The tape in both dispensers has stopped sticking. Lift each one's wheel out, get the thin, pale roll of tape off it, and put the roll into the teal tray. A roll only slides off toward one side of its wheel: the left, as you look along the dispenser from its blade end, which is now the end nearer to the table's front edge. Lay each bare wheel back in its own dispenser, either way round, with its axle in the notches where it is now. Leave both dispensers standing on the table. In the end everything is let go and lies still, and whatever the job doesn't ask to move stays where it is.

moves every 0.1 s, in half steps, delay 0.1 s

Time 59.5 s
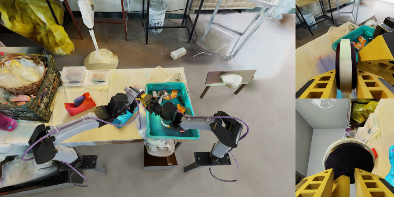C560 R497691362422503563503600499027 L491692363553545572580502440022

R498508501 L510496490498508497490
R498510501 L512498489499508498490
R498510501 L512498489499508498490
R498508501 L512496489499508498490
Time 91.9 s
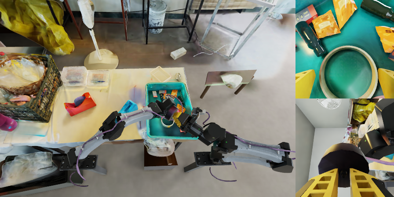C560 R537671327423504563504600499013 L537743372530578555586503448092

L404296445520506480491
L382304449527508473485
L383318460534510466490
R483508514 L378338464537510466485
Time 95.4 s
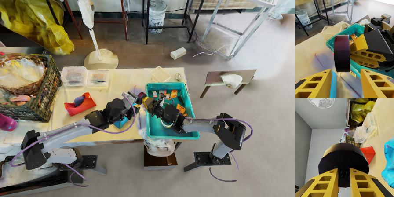C560 R499692359423504563504600498013 L490689353557546568576500435040

L521488529504498495500
L514478520505498494500
L513480518504498495500
L512484516
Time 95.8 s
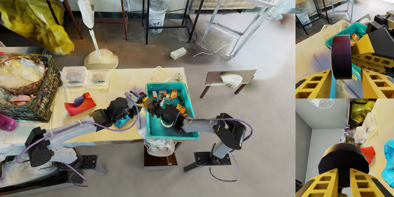C560 R499692359423504563504600498013 L492691355557546568576500435040

L510486517
L508492514
L504502509
L502506503
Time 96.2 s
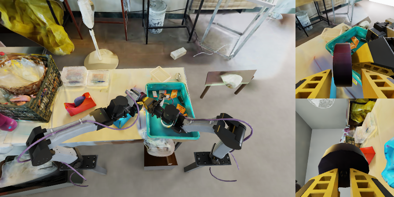C560 R499692359423504563504600498013 L494689357558544569577500436040

hold
hold
hold
hold
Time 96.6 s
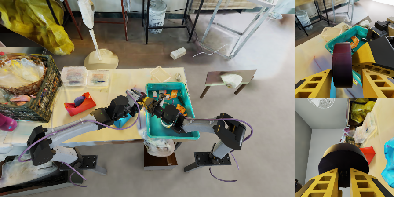C560 R499692359423504563504600498013 L494689357557545569577500436040

hold
hold
L498500501500500500470
L498500501500500500470
L502500499500500500484
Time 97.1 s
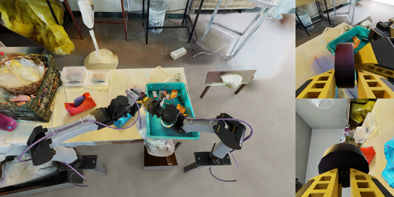C560 R499692359423504564504600498013 L493689358557544570578500437022

L504502495500502500488
L504502495500502500488
L502502496500502500488
R500502500502500499514 L502502496
R500502500502500499511
R500502500502500499509
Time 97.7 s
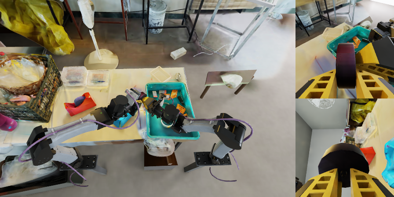C560 R499692359423504564504600498024 L493689358557544570578500437022

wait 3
R515502490 L479504512495500503490
R530502481 L458506527492500506490
R554502466 L435524529465498527490
R574498452 L412538528440494547490
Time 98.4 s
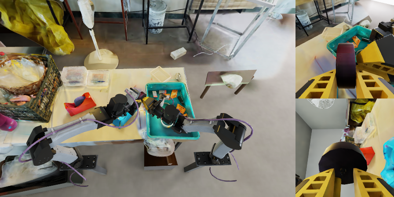C560 R500693358423505564505600497024 L491690360557547568577500436022

R571484454 L408550512420494564490
R558482461 L398582492404496576490
R535492473 L399636469406498575490
R522502482 L399666452413498567490
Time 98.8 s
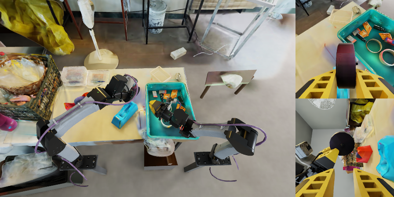C560 R510691353423504564504600498024 L483689370541573555580500440022

R512504486 L417652442434500549490
R512504486 L442612450459500532490
R512504486 L460564465476500517490
R511504487 L469540473482498513490
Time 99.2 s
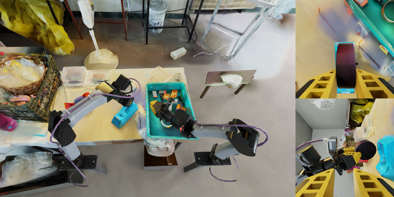C560 R510692352423504563504600498024 L474709365522592531580501440022

R510500490 L474520481487498509490
R508494497 L476518483489498508490
R504494499 L474518484489498508490
L474520484489498508490
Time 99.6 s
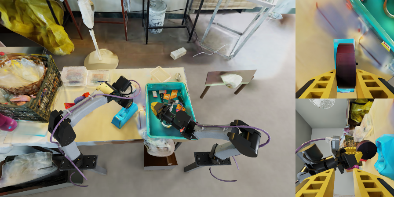C560 R511692351423504563504600498024 L474709364523593530580500440022

L476518483489498508490
L478516483491498509490
L486510488495498506490
L493506493
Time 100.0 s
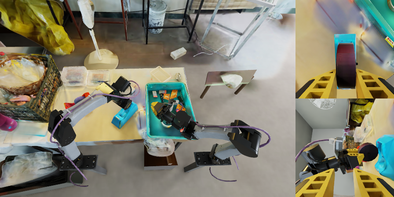C560 R512691351423504564504600499024 L471711363520594527580500440022

L496500498
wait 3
L502506506
L505516511
L505524511
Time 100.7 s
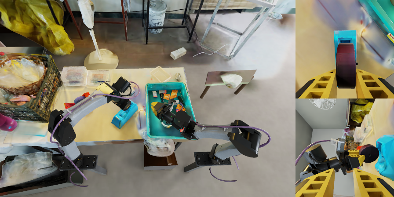C560 R512691351423504564504600499024 L470713362518595525580500440022

L506530513
L506532515
L508530519
L508520521505500494490
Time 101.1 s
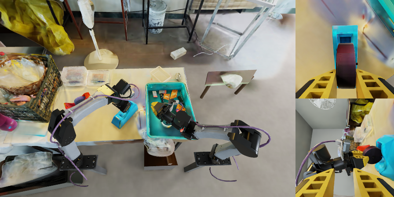C560 R512691351423504564504600499024 L469718361517596523580501440022

L508512521505500494490
L507506520505500494490
L509504516507502495490
L510502515505502497490
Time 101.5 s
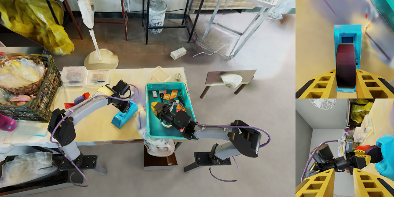C560 R512691351423504564504600499024 L468720361516596524581501441022

L510500515507502495490
L510498515507502495490
L510498515507502495490
L509498513505502497490
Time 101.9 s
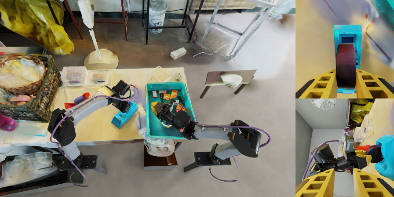C560 R512691351423504564504600499024 L469720362517595524581501441022

L506498508
L503500505
hold
hold
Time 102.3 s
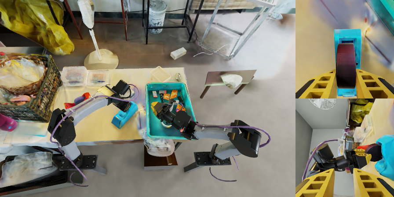C560 R512691351423504564504600499024 L470719363519595526580501440022

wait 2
L502506499
L502512496
L500516497
L500522497
L499524496
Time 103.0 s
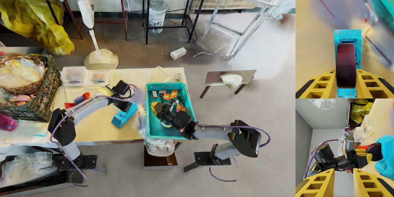C560 R512691351423504564504600499024 L470720363519595526580501440022

L499524496
L498524494
L498522494
L496526491
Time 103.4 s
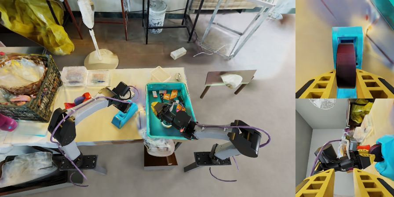C560 R512691351423504564504600499024 L470724362519595526580500440022

L491528487
L490528485
L488530484
L487534482496500505490
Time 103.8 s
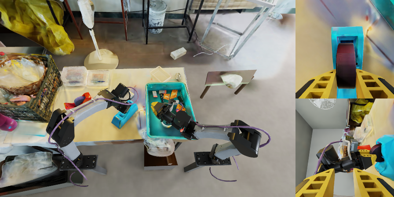C560 R512691351423504564504600499024 L470724362521594528580500440022

L487536482495500506490
L487536482493500507490
L487536482491500509490
L487536482491500509490
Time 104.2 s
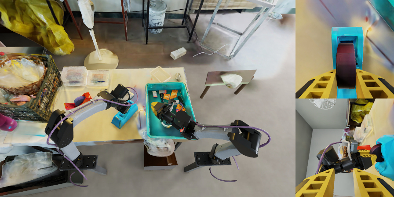C560 R512691351423504564504600499024 L469725362522593529580500440022

L487536482491500509490
L487536482491500509490
L487536482491500509490
L487536482491500509490
L487536482491500509490
L493522490491500509520
L499506498491500509520
L499502498492500506516
L500486500495500503500
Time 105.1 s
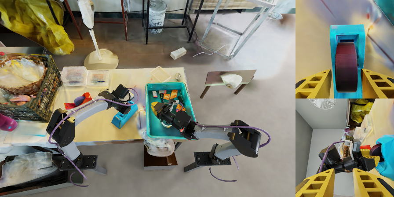C560 R512691351423504564504600499024 L470727362520594526580500440041

L497454495498500501505
L491432491
L488398487498500504509
L483370480498500504507
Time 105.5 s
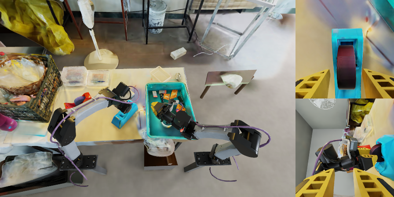C560 R512691351423504564504600499024 L470721364520594527580500440049

L480376475498500504507
L475396469496500505500
L472438464493500507500
L474462467493500507500
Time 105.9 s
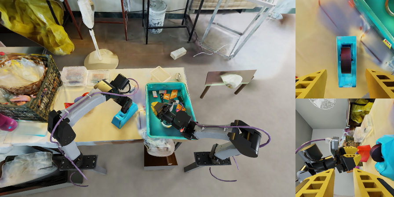C560 R512691351423504564504600499024 L471707364521594528580500440055

L479474473496500505500
L485474479
L488472484
L490470485
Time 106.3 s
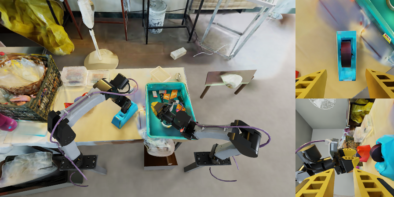C560 R512691351423504564504600499024 L469706362518595525580500440055

L491470487
L494472492
L497482495
L499494498
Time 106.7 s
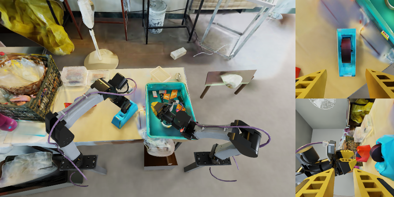C560 R512691351423504564504600499024 L468703360519595525580500440055

L501504502
L501506502
L500504503
L500506503
L500506503
L501504502
L501504502
L500504503
L500504503
L501504502
L501504502
L501504502
L501504502
L501504502
L501504502
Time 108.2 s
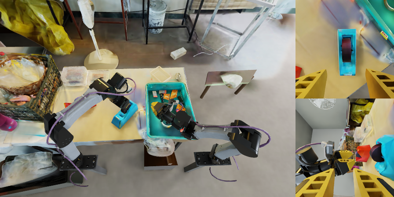C560 R512691351423504564504600499024 L468702360519595526580500441055

L501504502
L501504502
L501504502
L501504502
L501504502
L501504502
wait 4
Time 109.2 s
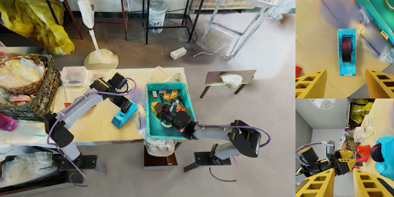C560 R512691351423504564504600499024 L468702360519595526580500441055

done
